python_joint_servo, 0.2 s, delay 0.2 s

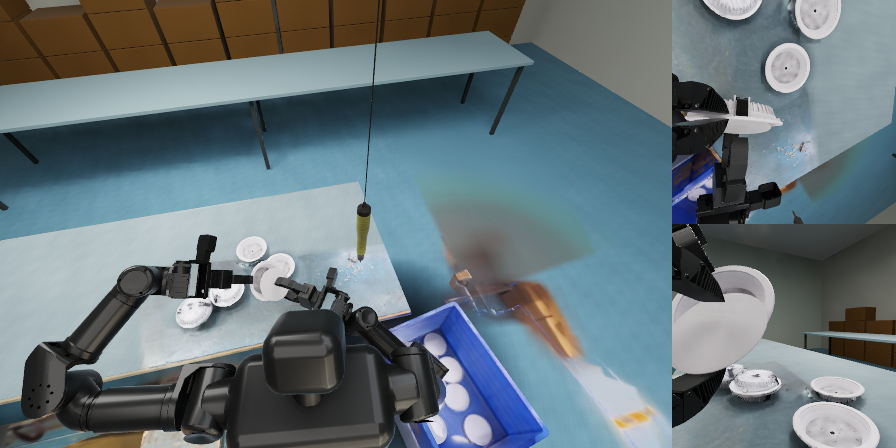R joints -12 -23 39 -124 -120 16 -25, 381 133 184, 43 90 -6, -3 -6 -100, 68. L joints 8 95 31 -123 159 59 38, 366 211 273, 36 -52 -77, -32 -85 42, 5. Camera -119 -64 1130, 63 -2 -78, -7 -100 -3
right.servo_j([-0.202, -0.399, 0.678, -2.156, -2.098, 0.272, -0.442])
right.gripper.move(0.068)
left.servo_j([0.146, 1.663, 0.540, -2.141, 2.776, 1.024, 0.666])
left.gripper.move(0.005)

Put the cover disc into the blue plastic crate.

right.servo_j([-0.154, -0.431, 0.672, -2.102, -2.057, 0.318, -0.246])
right.gripper.move(0.033)
left.servo_j([0.255, 1.609, 0.487, -1.871, 2.559, 1.172, 0.204])
left.gripper.move(0.000)
